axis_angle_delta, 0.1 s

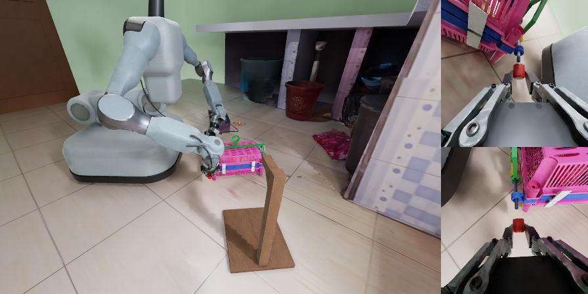R 250 -266 85, -8 50 -86, 99 17 0, 24. L 199 27 83, -29 -77 -57, -76 -17 62, 24. Camera 328 -1060 712, -2 87 -49, 100 3 0

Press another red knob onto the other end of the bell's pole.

right position: -0.4 1.5 -0.1; rotation: 0.27 0.49 0.83 0.3; gripper: 0.0
left position: 0.2 -0.4 0.1; rotation: -0.58 0.62 0.52 0.1; gripper: 0.0
